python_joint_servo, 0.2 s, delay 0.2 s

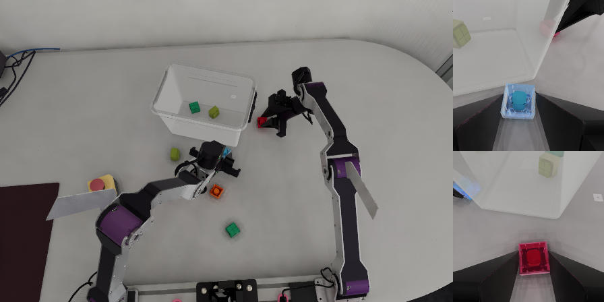R joints 3 153 128 -55 -39 -75, 530 -151 23, 9 64 -76, 99 -13 0, 33. L joints -38 125 63 21 -5 -4, 424 -12 19, 66 -39 -64, -51 -86 0, 36. Camera 18 -15 923, 41 0 -91, -5 -100 -2
right.servo_j([0.049, 2.665, 2.240, -0.953, -0.685, -1.304])
right.gripper.move(0.033)
left.servo_j([-0.657, 2.190, 1.106, 0.373, -0.086, -0.070])
left.gripper.move(0.036)

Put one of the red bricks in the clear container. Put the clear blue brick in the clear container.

right.servo_j([0.026, 2.621, 2.272, -1.051, -0.688, -1.335])
right.gripper.move(0.006)
left.servo_j([-0.653, 2.153, 1.088, 0.359, -0.089, -0.072])
left.gripper.move(0.007)
